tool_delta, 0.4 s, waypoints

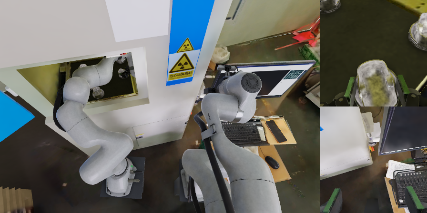R 309 739 489, 1 89 46, 100 0 -2, 86. L -254 1001 848, -72 60 35, 46 4 89, 58. Camera 1365, 2 88 48, 100 -2 0

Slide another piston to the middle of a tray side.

L510497506502502496459
